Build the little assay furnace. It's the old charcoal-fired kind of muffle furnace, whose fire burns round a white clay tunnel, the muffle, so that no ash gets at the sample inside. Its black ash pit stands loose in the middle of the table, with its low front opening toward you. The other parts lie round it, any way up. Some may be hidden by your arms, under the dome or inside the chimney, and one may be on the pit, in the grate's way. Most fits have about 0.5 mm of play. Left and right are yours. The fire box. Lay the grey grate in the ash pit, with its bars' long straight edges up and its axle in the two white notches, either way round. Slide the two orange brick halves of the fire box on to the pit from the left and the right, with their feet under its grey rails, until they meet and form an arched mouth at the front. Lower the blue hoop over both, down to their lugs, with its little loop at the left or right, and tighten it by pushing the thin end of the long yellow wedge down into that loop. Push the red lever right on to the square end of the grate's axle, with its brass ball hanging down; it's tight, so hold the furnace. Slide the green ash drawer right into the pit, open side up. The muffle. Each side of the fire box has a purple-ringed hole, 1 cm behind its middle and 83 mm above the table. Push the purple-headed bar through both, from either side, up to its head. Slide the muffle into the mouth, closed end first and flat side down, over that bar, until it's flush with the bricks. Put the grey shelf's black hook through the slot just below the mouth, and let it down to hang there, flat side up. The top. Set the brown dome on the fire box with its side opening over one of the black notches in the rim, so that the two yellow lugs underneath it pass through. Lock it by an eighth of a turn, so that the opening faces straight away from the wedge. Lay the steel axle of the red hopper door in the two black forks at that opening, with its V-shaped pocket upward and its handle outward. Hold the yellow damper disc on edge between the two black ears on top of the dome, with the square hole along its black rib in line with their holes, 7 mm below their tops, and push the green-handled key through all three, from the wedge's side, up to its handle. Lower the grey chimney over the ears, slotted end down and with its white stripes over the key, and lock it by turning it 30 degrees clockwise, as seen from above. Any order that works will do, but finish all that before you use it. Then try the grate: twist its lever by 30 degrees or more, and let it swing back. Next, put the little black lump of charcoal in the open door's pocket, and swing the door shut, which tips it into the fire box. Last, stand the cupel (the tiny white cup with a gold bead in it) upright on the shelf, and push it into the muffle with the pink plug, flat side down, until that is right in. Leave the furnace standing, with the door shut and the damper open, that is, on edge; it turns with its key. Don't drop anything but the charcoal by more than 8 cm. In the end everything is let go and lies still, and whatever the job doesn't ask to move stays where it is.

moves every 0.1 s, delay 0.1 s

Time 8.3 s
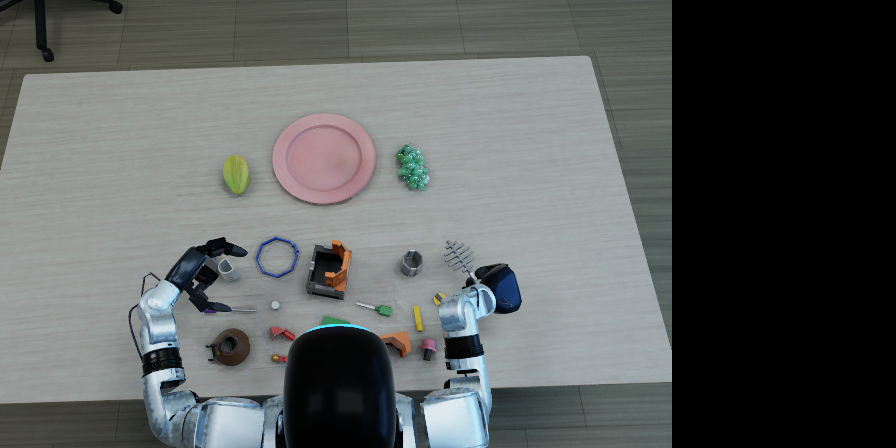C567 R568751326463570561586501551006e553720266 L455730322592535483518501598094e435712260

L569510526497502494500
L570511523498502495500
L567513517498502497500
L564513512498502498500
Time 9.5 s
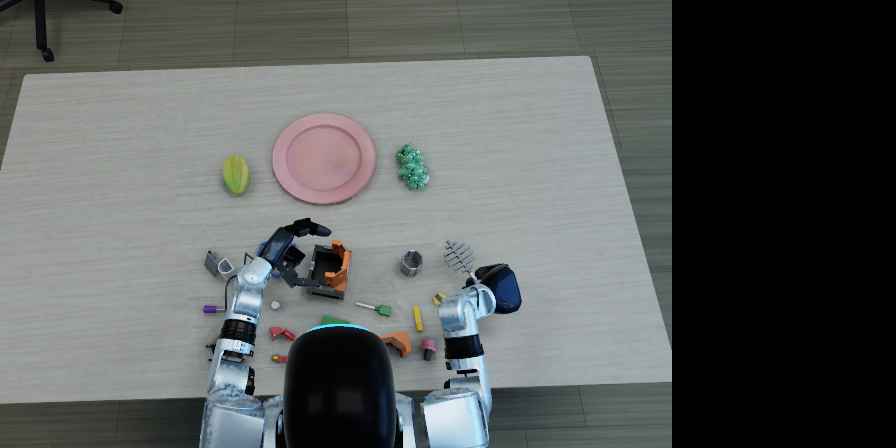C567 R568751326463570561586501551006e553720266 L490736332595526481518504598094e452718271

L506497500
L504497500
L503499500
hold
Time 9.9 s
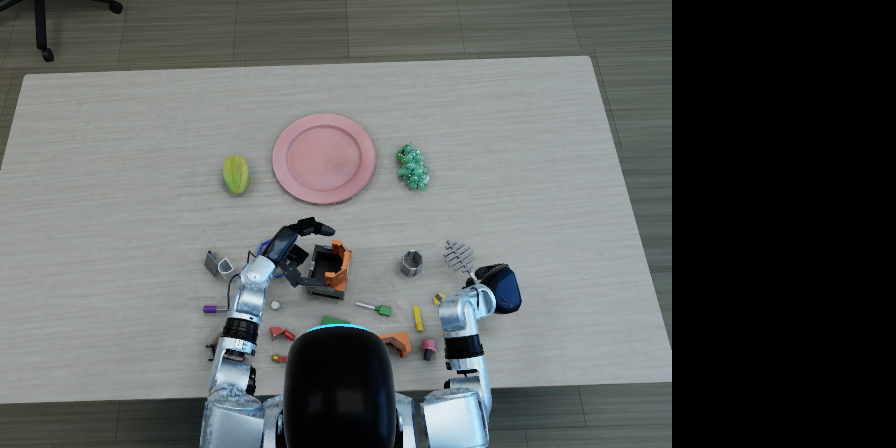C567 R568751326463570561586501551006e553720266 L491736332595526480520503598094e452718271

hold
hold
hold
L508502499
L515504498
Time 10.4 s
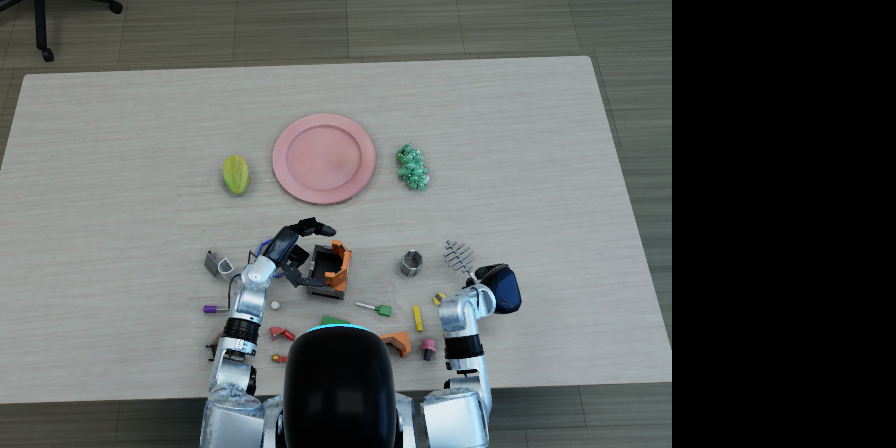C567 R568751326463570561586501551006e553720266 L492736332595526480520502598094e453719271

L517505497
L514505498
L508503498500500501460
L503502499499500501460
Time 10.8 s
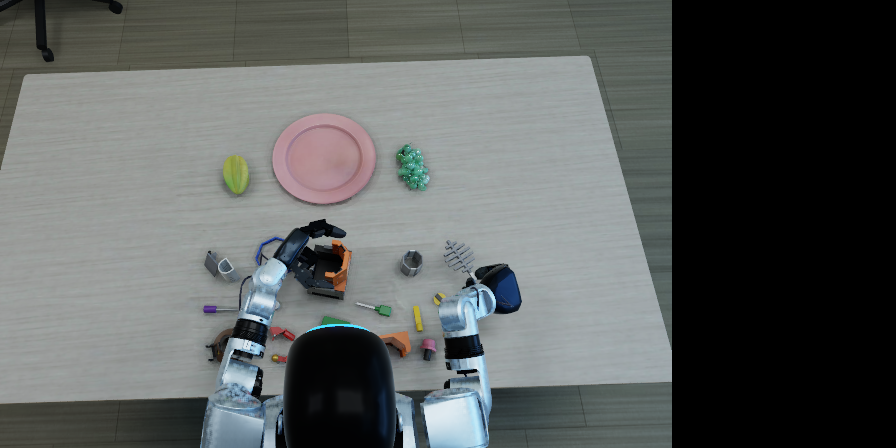C567 R568751326463570561586501551006e553720266 L497737332595525480520502598086e455719271

L500501500499500501460
L500501500499500501460
L500501500500500501460
L500501499500500501460
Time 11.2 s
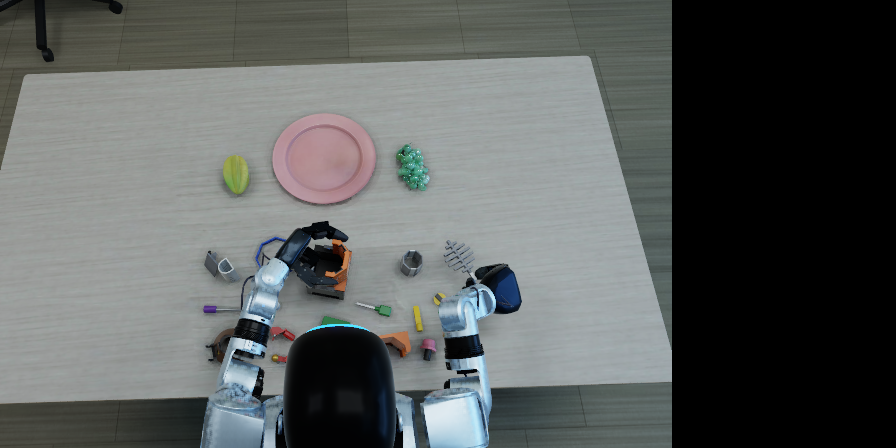C567 R568751326463570561586501551006e553720266 L497737332594526480520502598079e456719271

hold
hold
hold
hold
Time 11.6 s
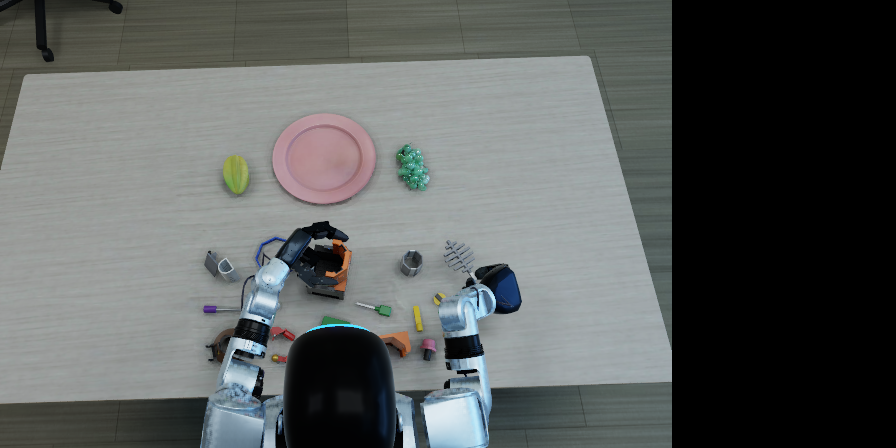C567 R568751326463570561586501551006e553720266 L498737332594527480520502598079e456719271

L502501499
L505501499
L509501498
L513501497
L514501496
L515501495
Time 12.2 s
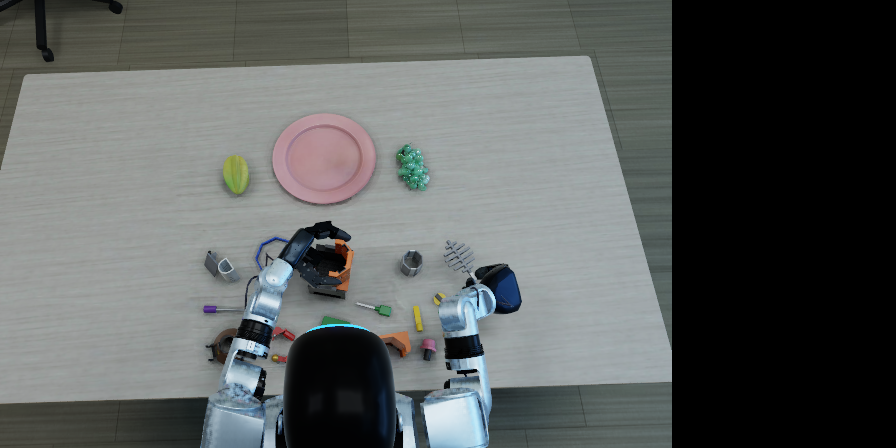C567 R568751326463570561586501551006e553720266 L500737332594527481519502598079e457719271

L511501496
L507500497
L504501497
L504501497
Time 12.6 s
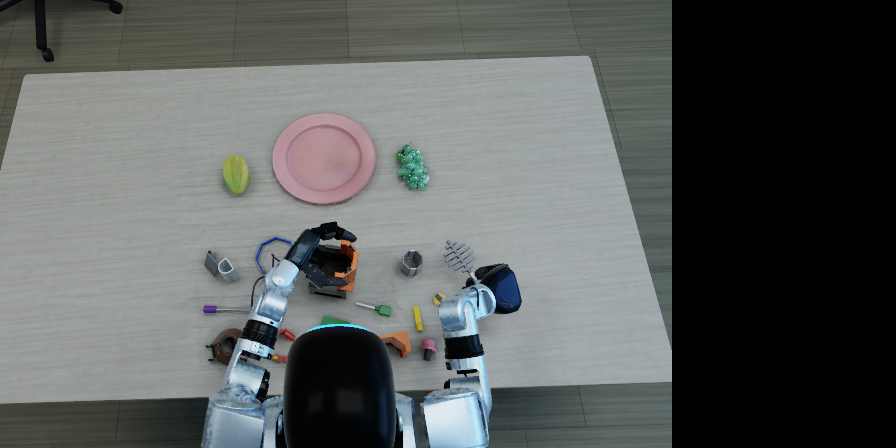C567 R568751326463570561586501551006e553720266 L502737331594527482518502598079e458720271

L504501497
L503501497
L502500498
hold
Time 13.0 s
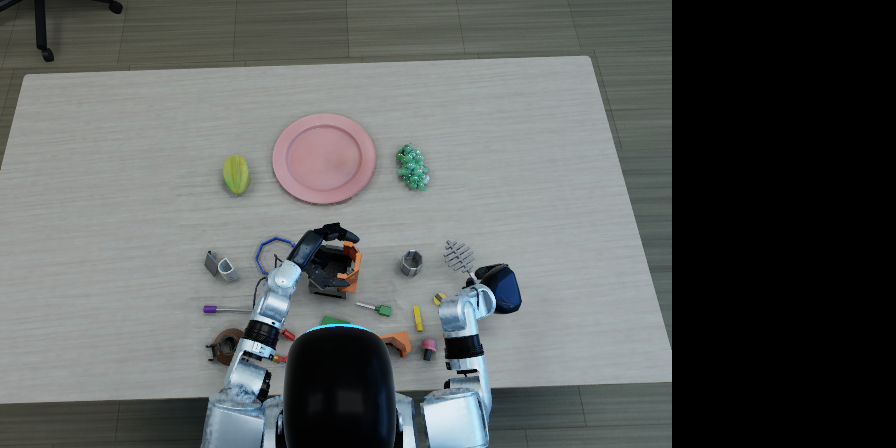C567 R568751326463570561586501551006e553720266 L503737331594527481519502598079e458720271

hold
L504496499
L507491498
L501479497
L493467496
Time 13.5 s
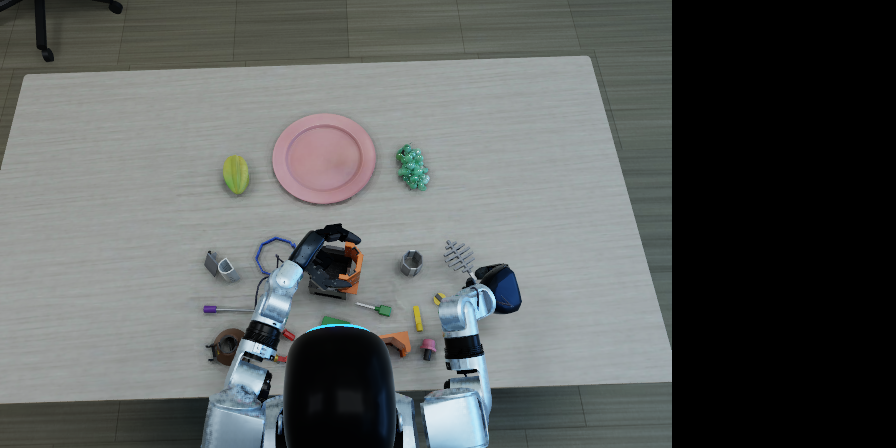C567 R568751326463570561586501551006e553720266 L505735329594526479521504598079e457720270

L467471490
L446482483
L434488479
L435486479503500497490
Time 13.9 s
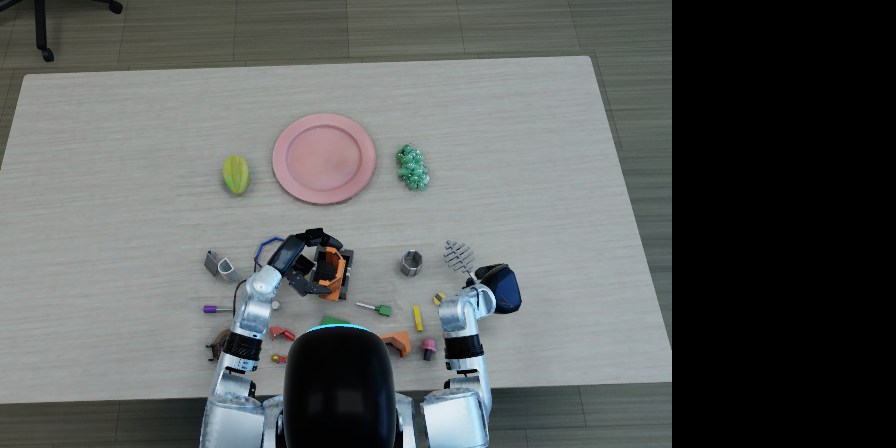C567 R568751326463570561586501551006e553720266 L489730323594528479520507598079e449720263

L439485482504500497490
L442487485504499497490
L458489491504499498490
L470491495504498499490
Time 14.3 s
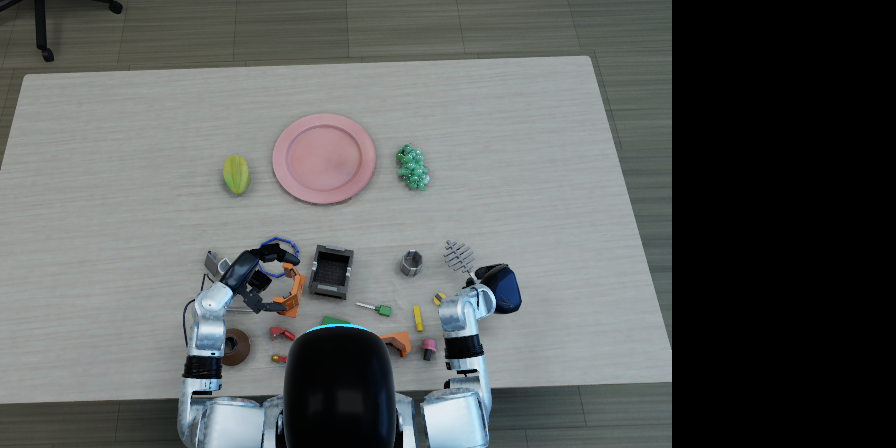C567 R568751326463570561586501551006e553720266 L471728316594526478521505598079e441718256

L484493499503498499490
L490495501502498499490
L494496503
L494497503
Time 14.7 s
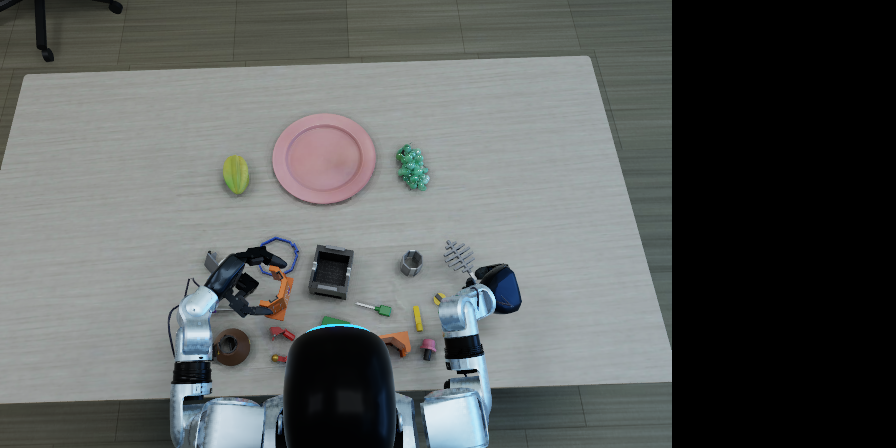C567 R568751326463570561586501551006e553720266 L468727315594525478521505598079e439717254

L494496503
L495496503
L496497503
L498498502
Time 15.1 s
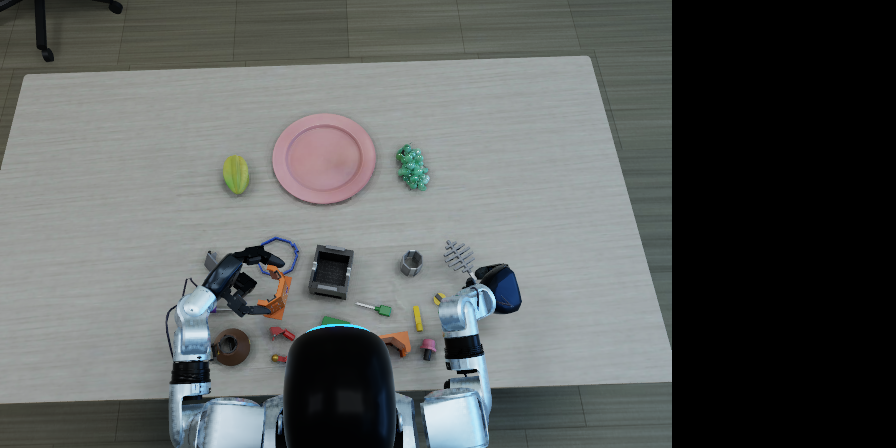C567 R568751326463570561586501551006e553720266 L467727315594526479521503598079e439717254

L499499501
hold
hold
hold
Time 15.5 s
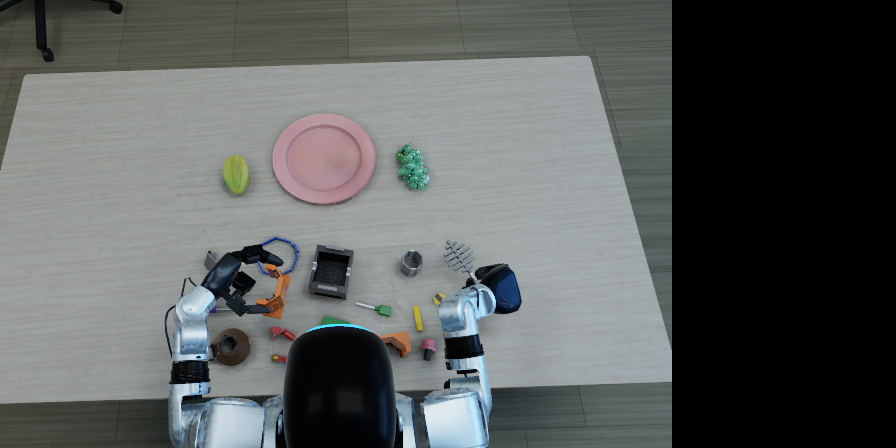C567 R568751326463570561586501551006e554720266 L467726315595526480520503598079e439717254

R485483501500494500497
R470467502500487500497
R447464504500478499497
R433471505500472499497
R426482506501470498497
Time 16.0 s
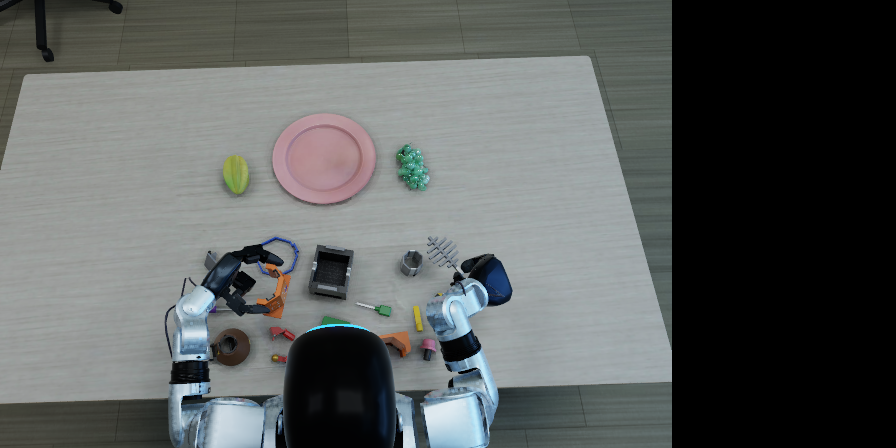C567 R552742327448569551572504569006e553719269 L467726315595526480520503598079e439717254

R427485507502469496497
R422496506501468498497
R422502505500468498497
R427514505500469499497
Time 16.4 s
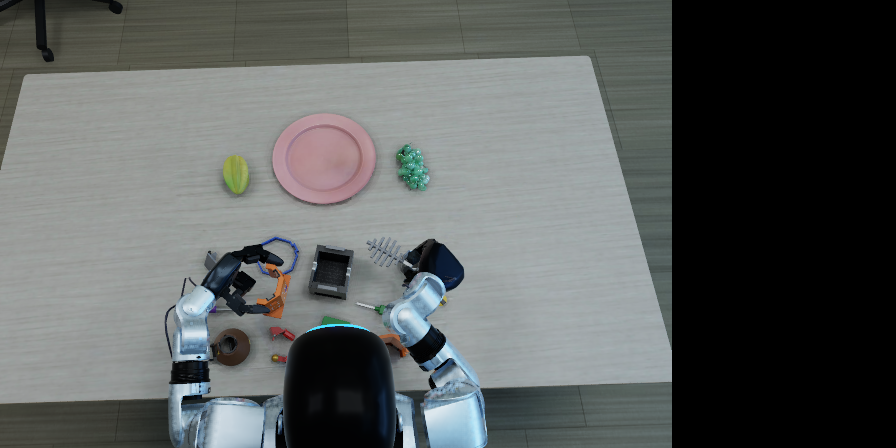C567 R526739329434569530543501590006e545720272 L467726315595526480520503598079e439717254

R434521506501471498497e464505495
R454525504500480499497e471505491
R474523504500488499497
R492513503501495499497
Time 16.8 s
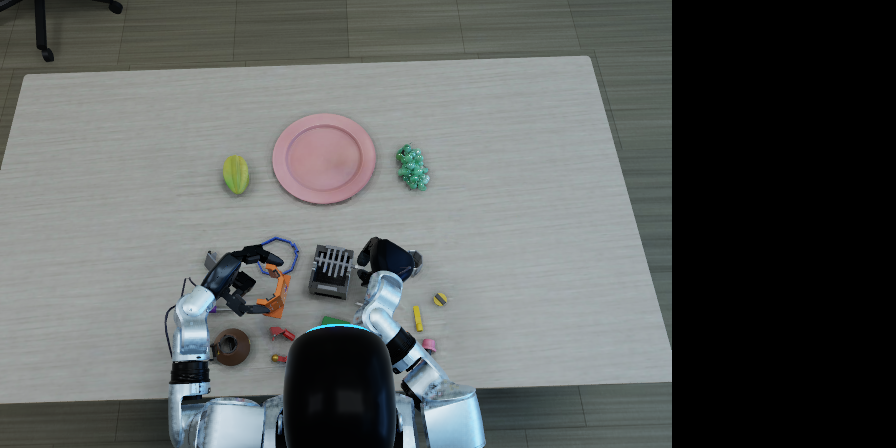C567 R510747330431571514519500598006e536721271 L467726315595526480520503598079e439717254

R493506500500497501497
R496500500
R496499500
R495499500
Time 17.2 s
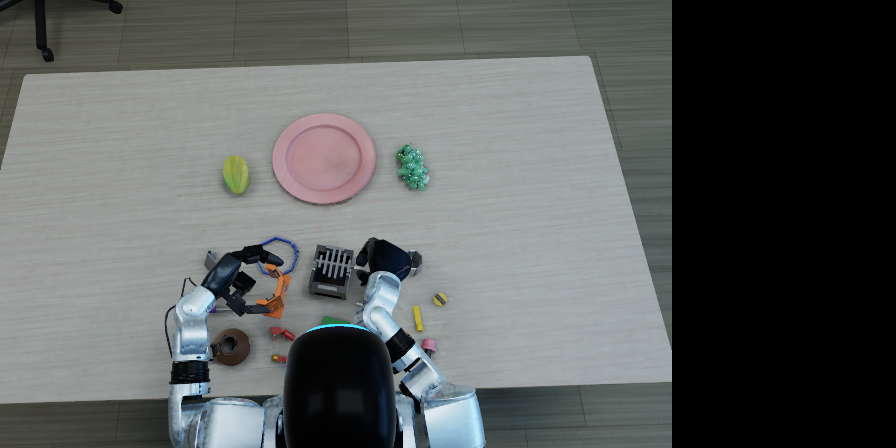C567 R509748330431571512517500598006e535722271 L467726315595526480520503598079e439717254

R495499500
R496499500
R497499500
R498499500
R498499501
hold
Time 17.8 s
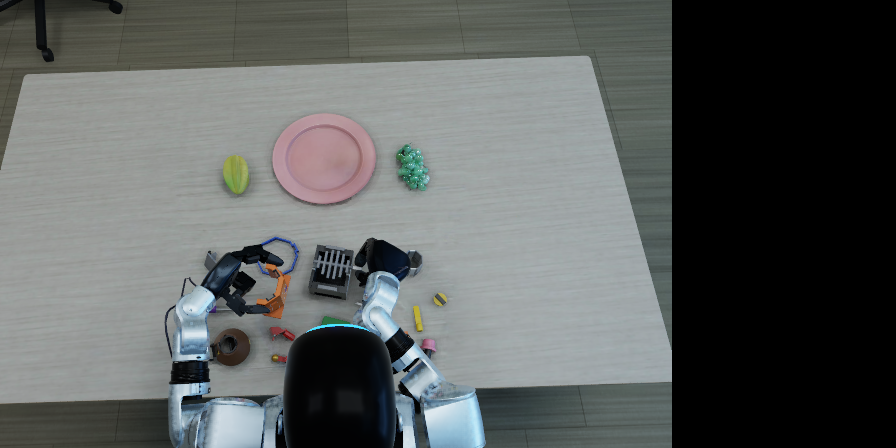C567 R509748330430571512517500599006e535722271 L467726315595526480520503598079e439717254

hold
hold
hold
R499504498
R498508497
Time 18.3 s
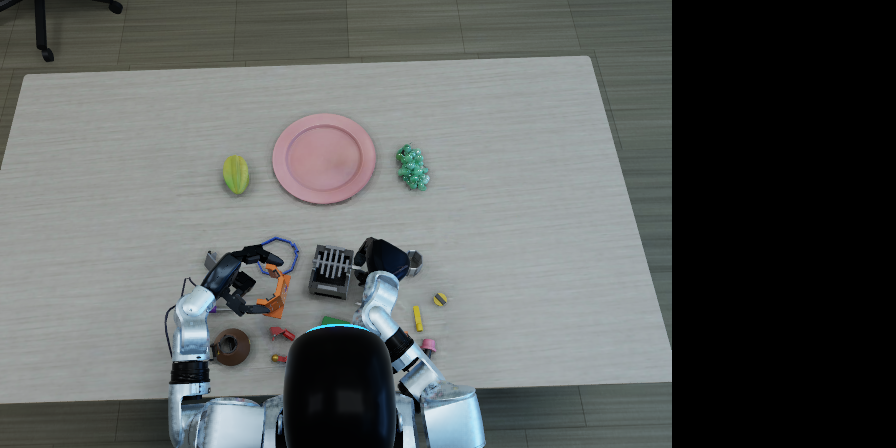C567 R508748330430570512517500599006e535722271 L467726315595526480520503598079e439717254

R498508497
R500505498
R502502499
R502502499
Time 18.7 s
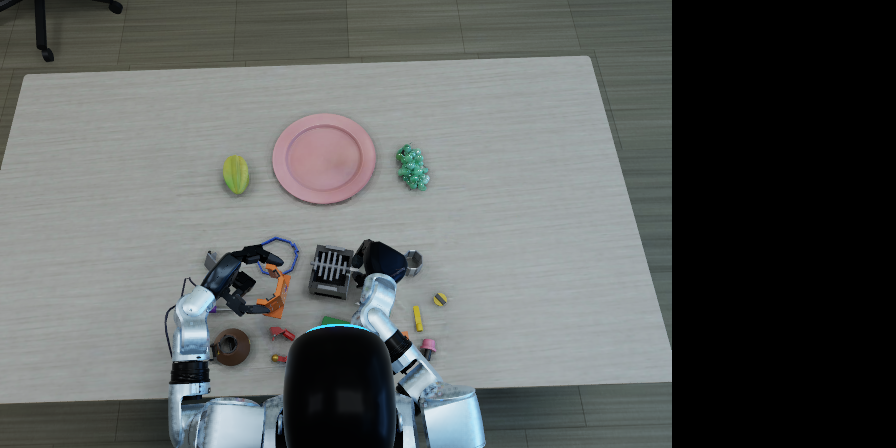C567 R507750330430570512516499599006e534722270 L467726315595526480520503598079e439717254

R502502499
R502502499
R502501499
hold
hold
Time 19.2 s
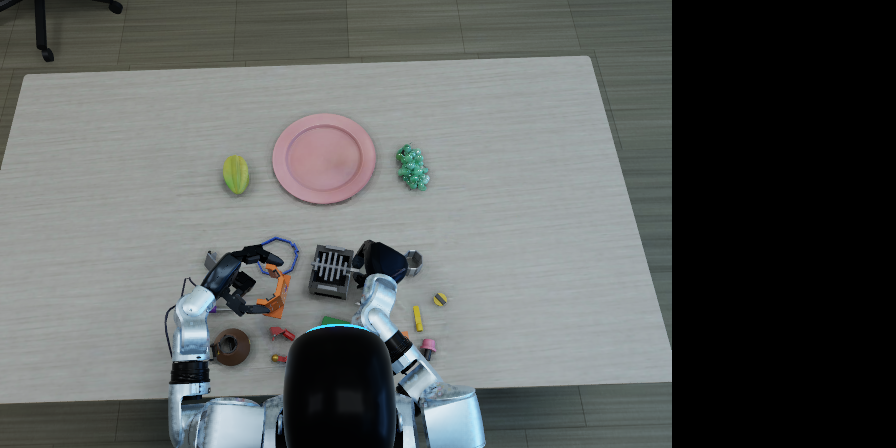C567 R508750329430570512517500599006e534722270 L467726315595526480520503598079e439717254

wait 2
R500501500
R500502500
R500503500
R499504500
R499505500
R498505500
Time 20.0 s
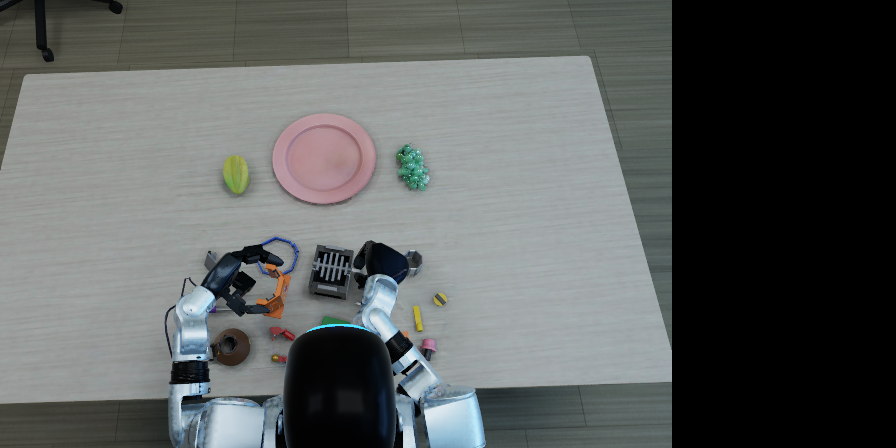C567 R508751330430571512517499599006e534722269 L467726315595526480520503598079e439717254

R498507500
R499509499
R500510499
R499510499
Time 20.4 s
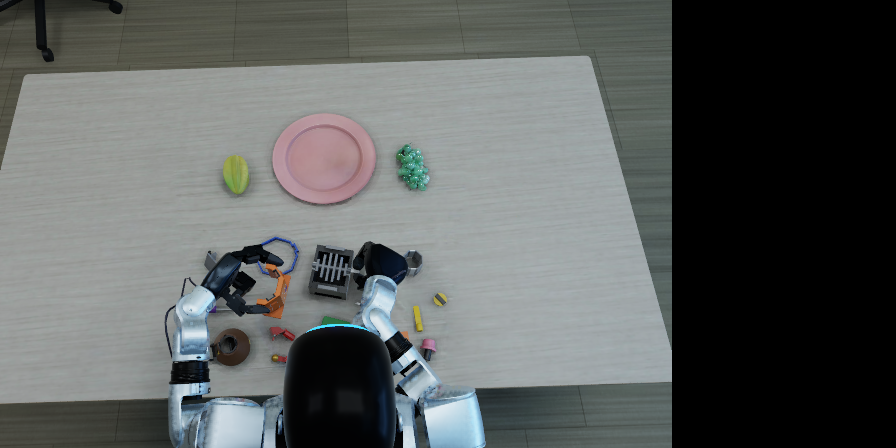C567 R508753330430570512517500599006e534722269 L467726315595526480520503598079e439717254

R499507500
R499504500
hold
hold
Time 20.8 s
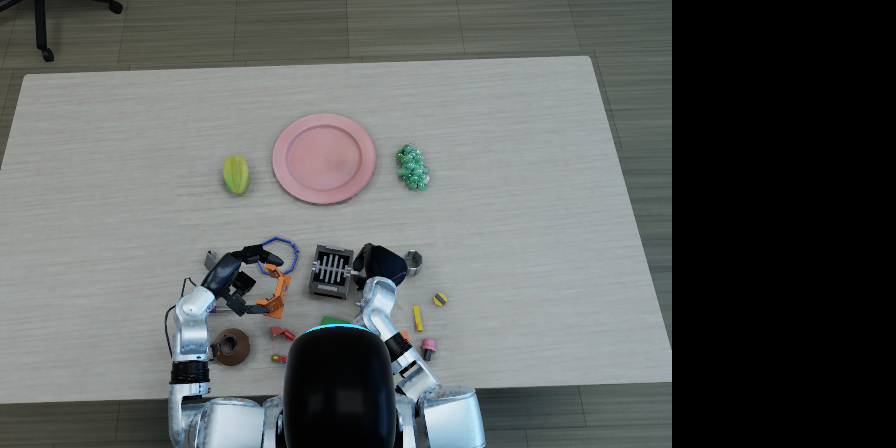C567 R508755330430571512517500599006e533722268 L467726315595526480520503598079e439717254

hold
R500501500500500500514
R500500500500500500513
R499500500500500500510
R499500500500500500506
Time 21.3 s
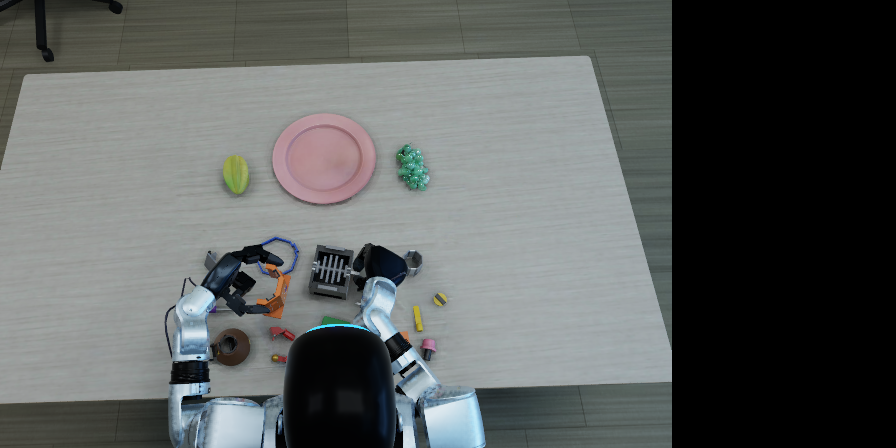C567 R508755330430571512517500599008e534722268 L467726315595526480520503598079e439717254

R499500500500500500506
R500500500500500500505
R506493498500500500505
R513487497500500500505
R515484497501500500505
R513485497501500500505
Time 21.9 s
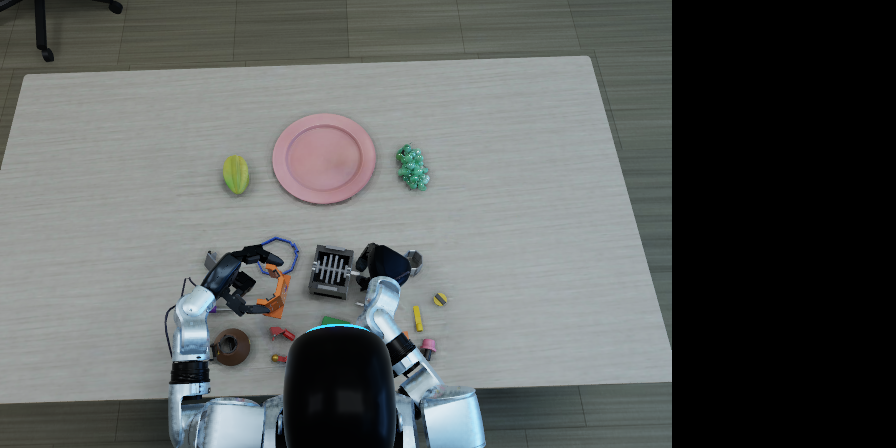C567 R511752329430570512517500599009e536722268 L467726315595526480520503598079e439717254

R507491498500500500505
R504495499500500499505
R503499500500501499505
R502499500501500499505
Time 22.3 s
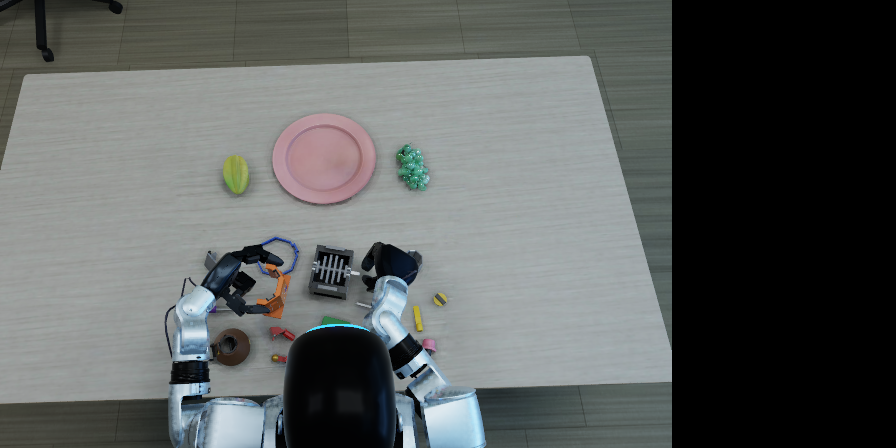C567 R513750328430570512517501599009e538722268 L467726315595526480520503598079e439717254

R502499501501500499505
R502499501501500499505
R502499500500500500505
R501500500500500500505
R500500500500500500505
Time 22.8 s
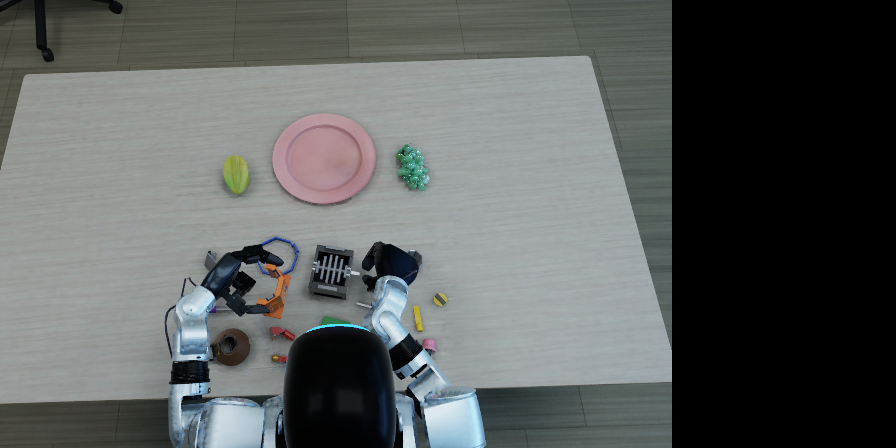C567 R513750329430570512517500599009e538722268 L467726315595526480520503598079e439717254

R500501500500500500505
R501501500500500500505
R510490491503490496540
R519478482506481493540
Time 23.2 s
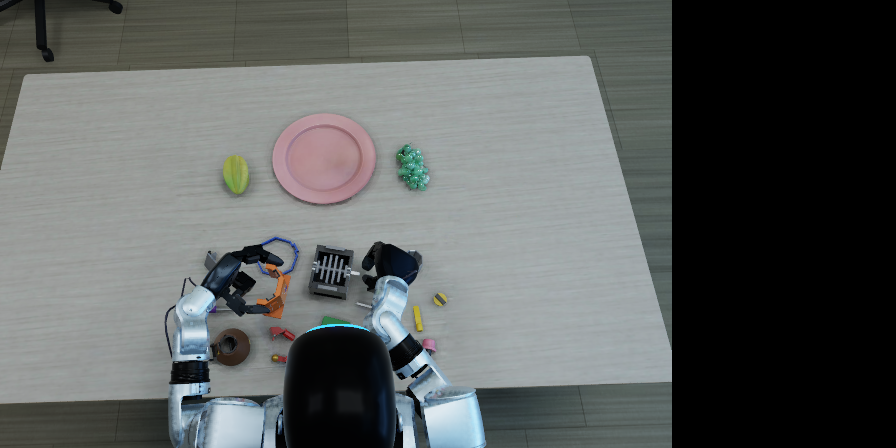C567 R514750328430571510515500599015e542722267 L467726315595526480520503598079e439717254

R518473475510470490540
R506474472512464491540
R501480472513461490540
R498483472512460490540
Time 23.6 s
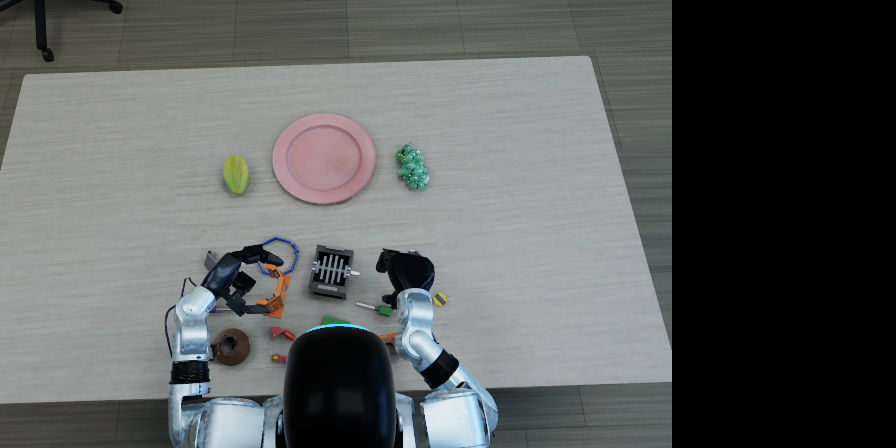C567 R521743318441581495475489596054e558718261 L467726315595526480520503598079e439717254

R497485473513460490538 L518498506500499498490
R498486473513461491529 L537495512499497496490
R499489474512461491519 L555495518499497496490
R499490474512462491512 L562497520498498498490
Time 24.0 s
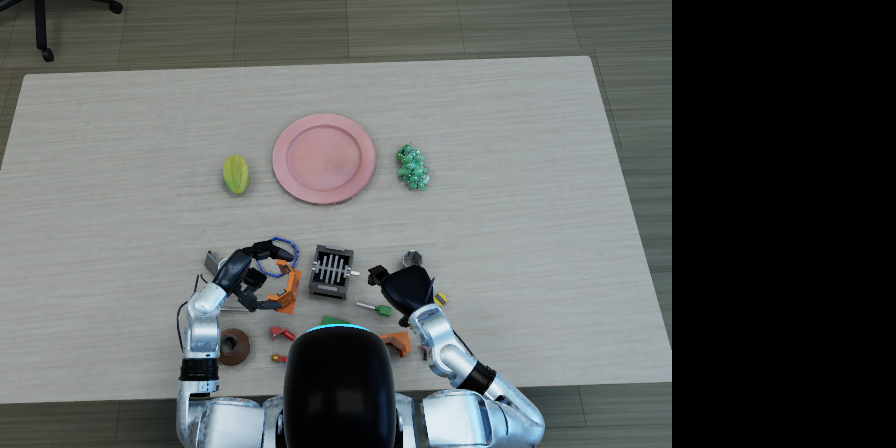C567 R522739308460590483432483571083e571708257 L477725319596521483517502599079e444719258

R499493474512462490509 L565502520
R498495473512462490507 L565506520499501502490
R499498474513462489506 L557517518500502505490
R499502472512462489505 L549526517501503506490
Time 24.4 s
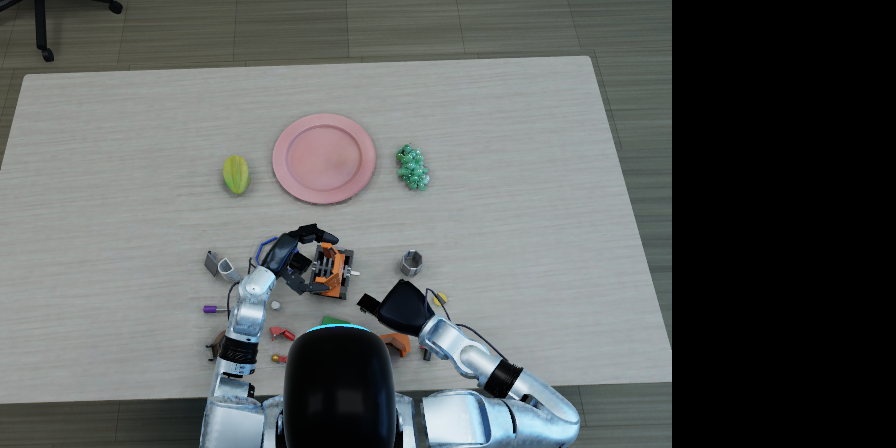C567 R522738299481597483405487530087e578699258 L498725327596520484516502599079e453721266

R499509474511464489505 L530527511501503505490
R499514476511466489505 L516524506502503503490
R500518483507476492500 L506513501502502502490
R503521488504485494500 L506504500
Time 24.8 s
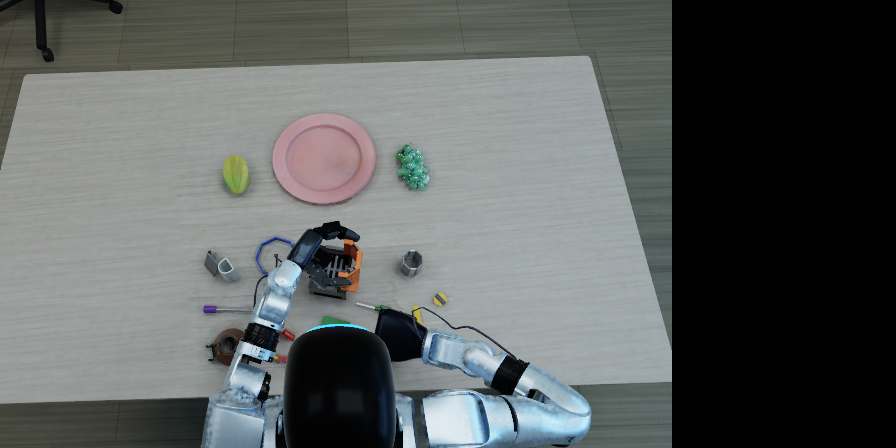C567 R521742290499600492401498488088e579695259 L503735330595525483517504598079e458720270

R503514495501494497500 L507497500
R502507498 L506497499
R502501501 L507497499
R501499502 L507496499
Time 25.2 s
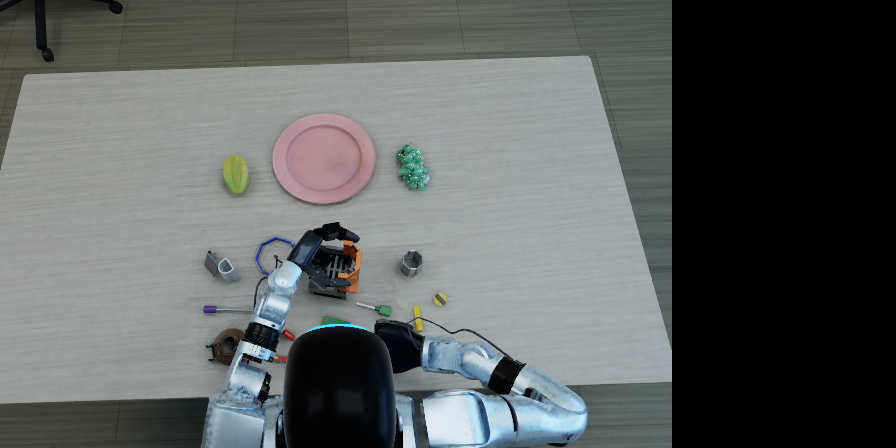C567 R521746289502600494402501482088e579696260 L504735330595525482517503598079e458720270

R501499502 L505497500
R501499502 L503498500
R501499502
R501499502
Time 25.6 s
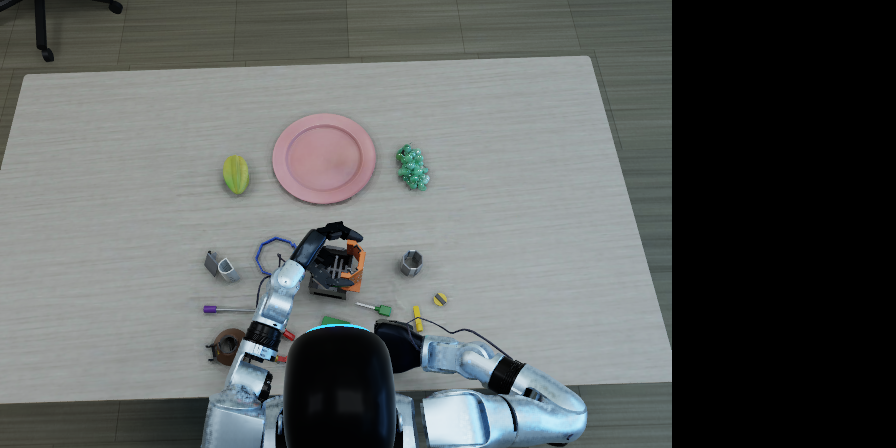C567 R521745289502600494402501482088e579696260 L505734330595526482519502598079e459720270

hold
hold
hold
hold
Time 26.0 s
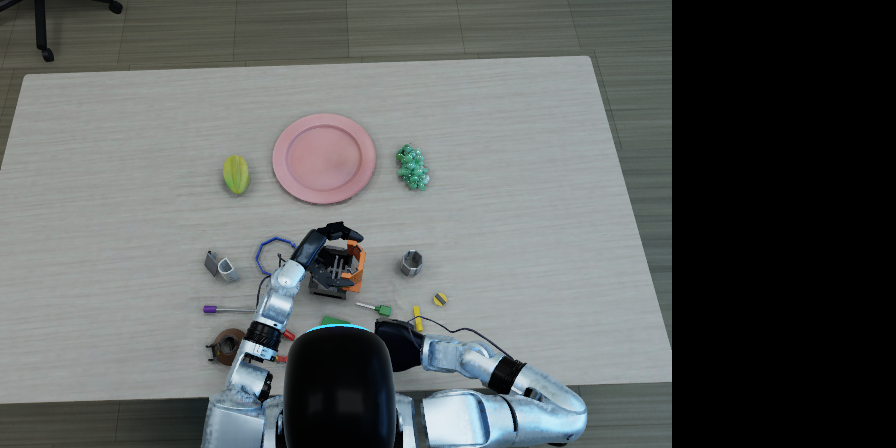C567 R521745289502600493402500483088e579696260 L505734330595526481519502598079e459720271

L499502501
L498505501
L497508501
L497508501
L497505501
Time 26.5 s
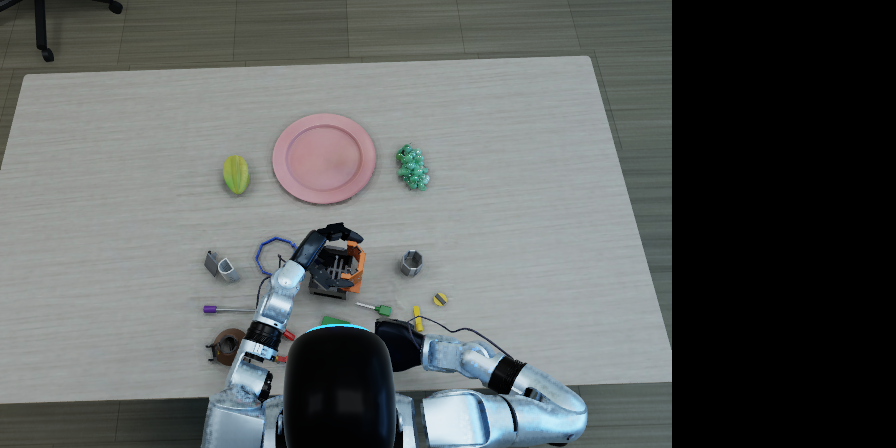C567 R521745289502600493402501483088e579696260 L505736330595526481519502598079e459720271

L498502501
L498500501
hold
hold
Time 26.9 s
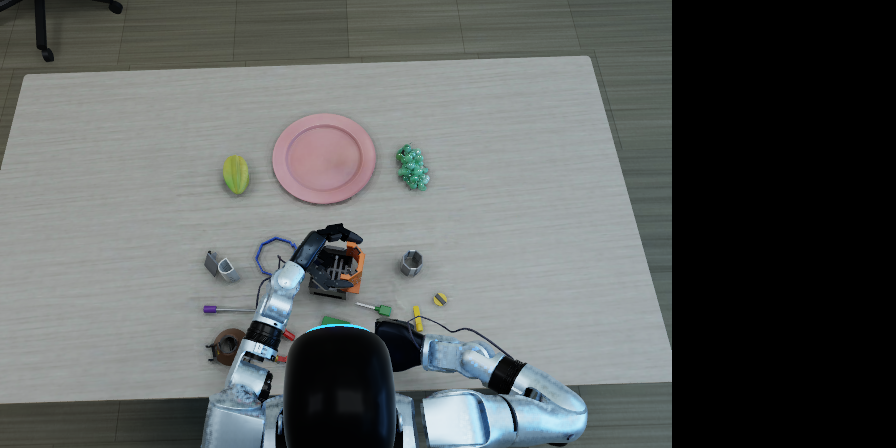C567 R521745289502600493402501483088e579696260 L504736331595526481519501598079e459720271

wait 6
L499502500
L499503500
L497502500
L496501501
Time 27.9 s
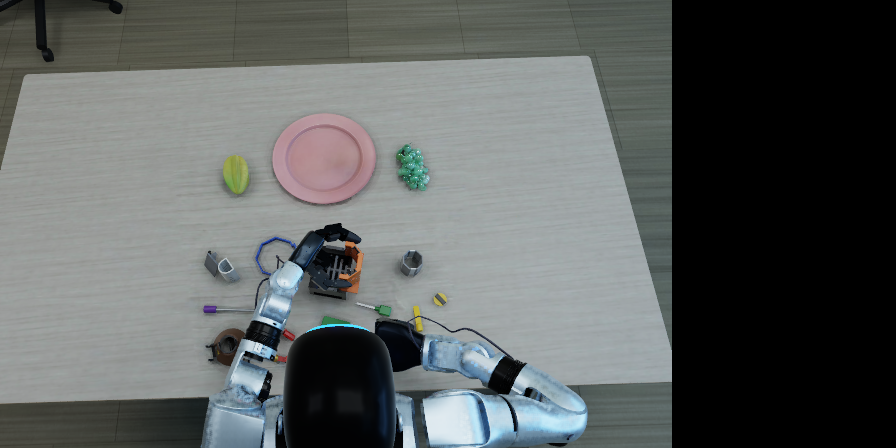C567 R521745289502600493402501483088e579696260 L504737331595526481519501598079e459720271

L495501501
L494501501
L493501501
L493501501
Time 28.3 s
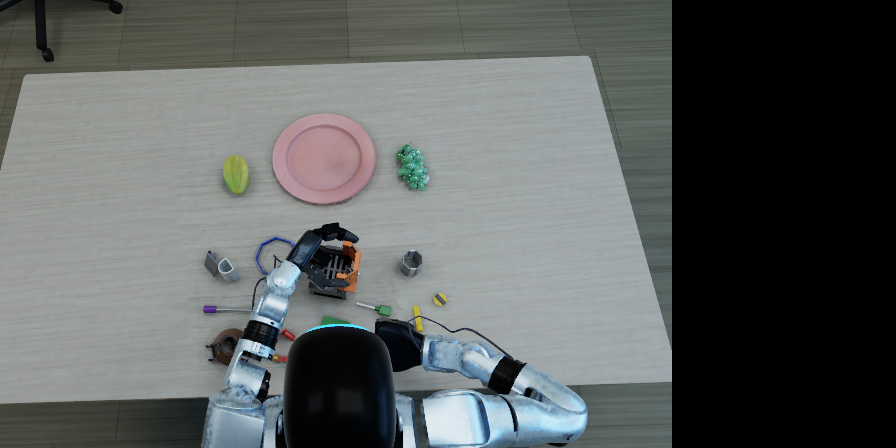C567 R521745289502600493402501483088e579696260 L502737331595526481519501598079e458720271

L493501501
L492501501
L491501502
L491500502
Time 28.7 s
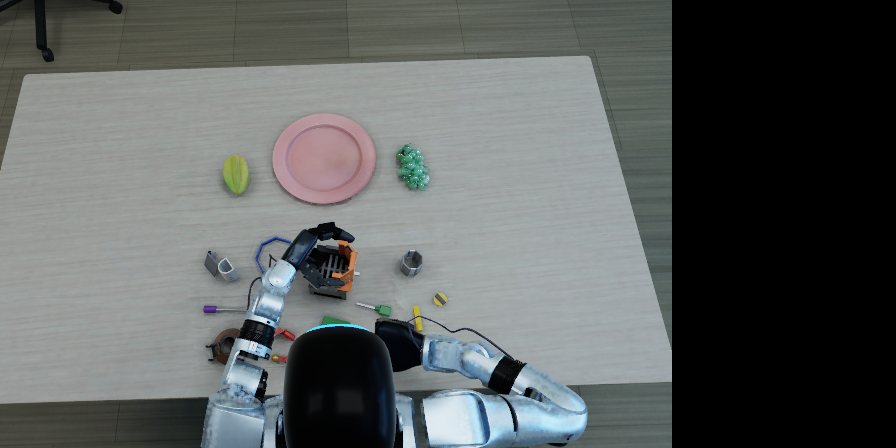C567 R521745289502600493402501483088e579696260 L500737331595526481519501598079e457719271

L493501501
L496501501
hold
hold
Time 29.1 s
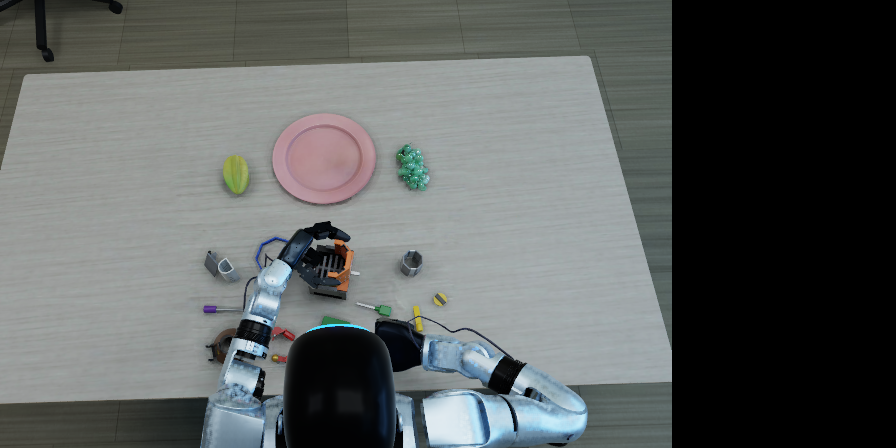C567 R521745289502600493402501483088e579696260 L499737332595525481519501598079e456719271

hold
L499500500499499500518
L499500500499499500518
L499500500499499500516
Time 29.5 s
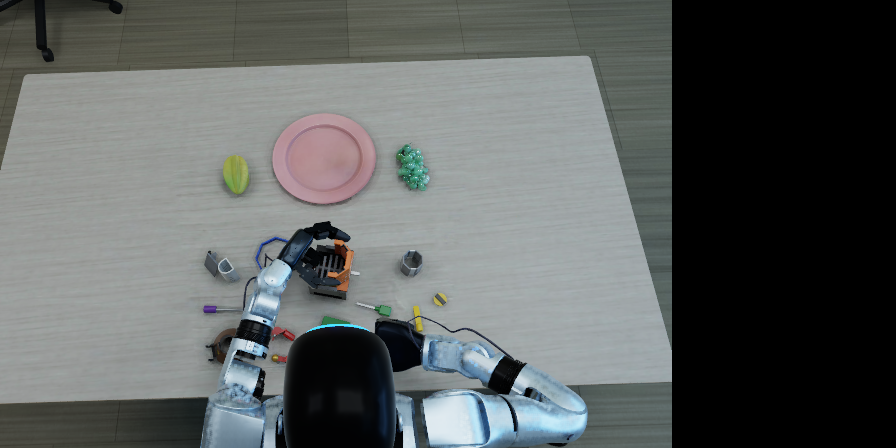C567 R521745289502600493401501483088e579696260 L498737332595525482519502598082e456719271

L500500500500500500511
L500500500500500500508
L500501500500500500506
L500500500500500500505
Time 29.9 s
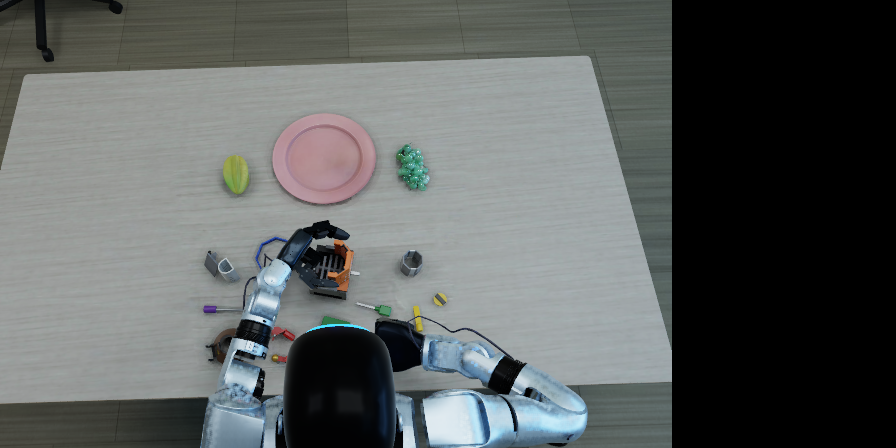C567 R521745289502600493401501483088e579696260 L498737332595525482519502598088e455719271

L500500500500500500505
L500500499500500500505
L490497501500500500505
L479495504
L475493505
L477493505
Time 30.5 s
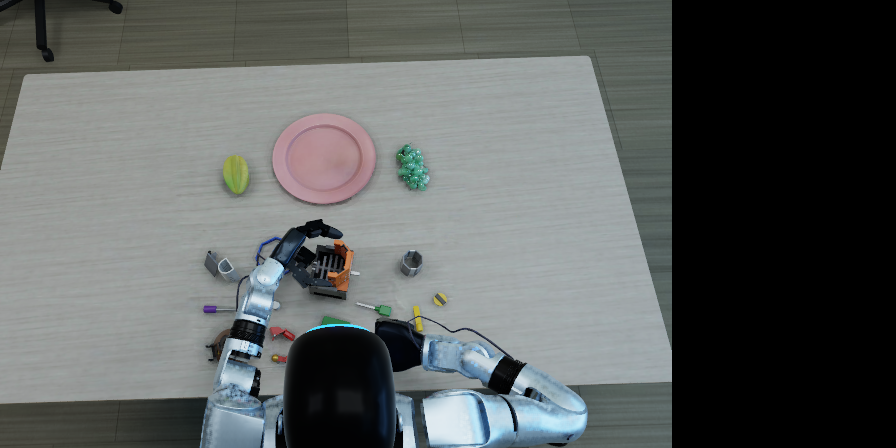C567 R521745289502600493401501483088e579696260 L492736332595526482518503598089e453719271

L487494503
L494496502
L499497501
L499498501
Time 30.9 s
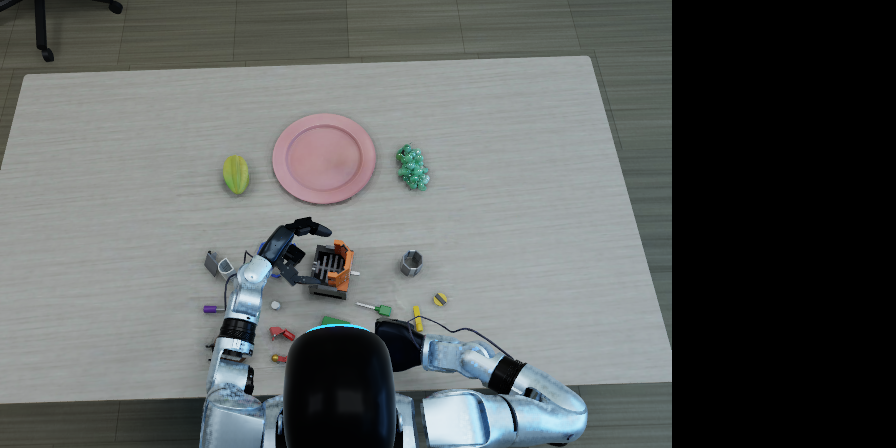C567 R521745289502600493401501483088e579696260 L489735333595525482518503598089e451718271

L499498501
L500498501
hold
hold
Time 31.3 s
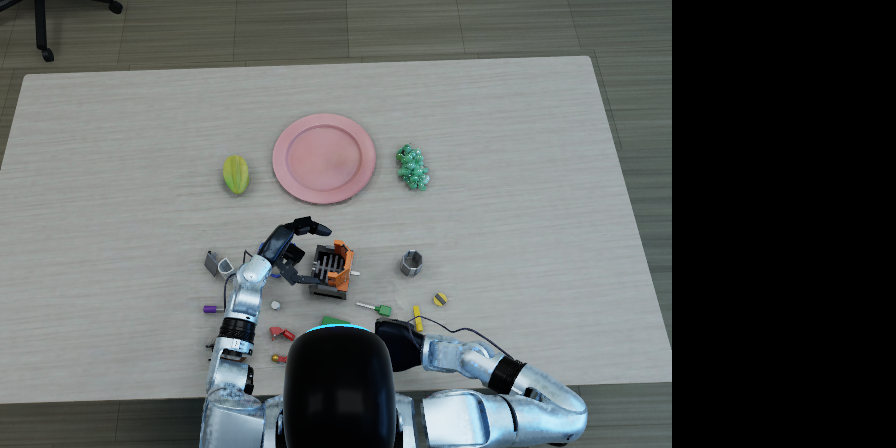C567 R521745289502600493401501483088e579697260 L489735333595525482518502598089e451718271

hold
R492499498502500500460
R484497496503500500460
R476497493505500501460
R475498492505499500460
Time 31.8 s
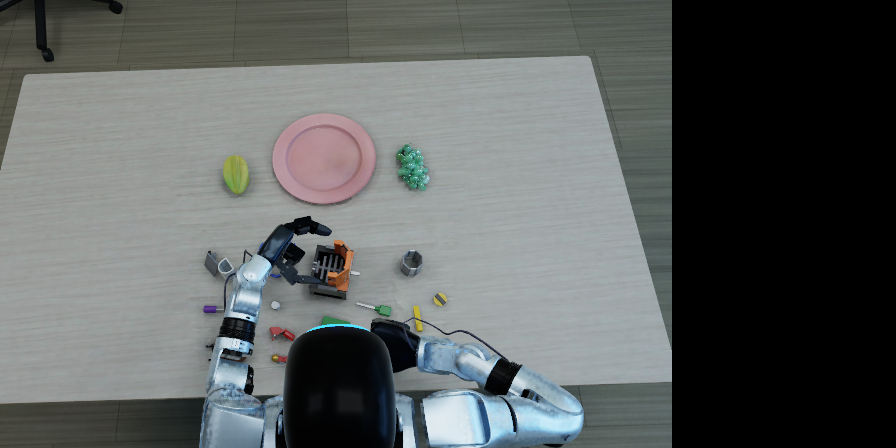C567 R517745288501600496401501484056e577700259 L489735333595525482518502598089e451718271

R482507495504499500469
R490515496502499500481
R496523498501499499491
R498525499
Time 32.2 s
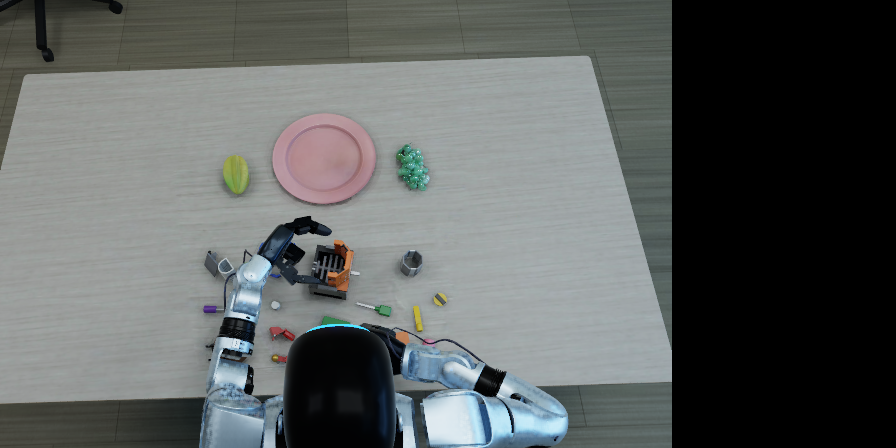C567 R513748287501600499401501485027e574705258 L489735333595525482518502598089e451718271

R500523498
R501519499
R500511499501499501475
R498505499500499501475
